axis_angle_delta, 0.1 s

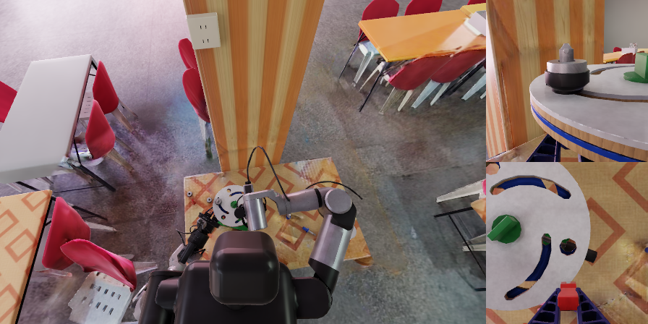R 331 -51 317, 35 4 -93, 15 -99 1, 15. L 389 114 203, 84 -51 20, -51 -86 -1, 16. Camera 37 -32 1314, 48 2 -88, 0 -100 -2

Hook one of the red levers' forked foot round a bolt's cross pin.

right position: 0.6 1.2 0.5; rotation: 0.13 -0.15 0.98 2.5; gripper: 0.0
left position: 0.0 0.0 0.0; rotation: -0.10 -0.80 0.59 0.1; gripper: 0.0
